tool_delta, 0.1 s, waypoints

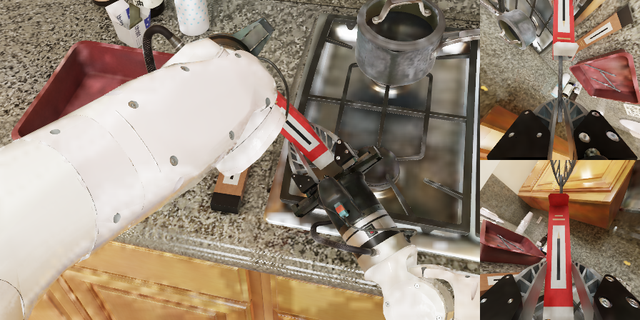R 47 696 567, -48 -20 85, 79 -53 31, 37. L -61 535 582, -6 57 82, -76 50 -41, 7. Camera 839, -6 79 60, 100 7 0

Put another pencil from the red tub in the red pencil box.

R500499500499500500487 L531501512499500498493
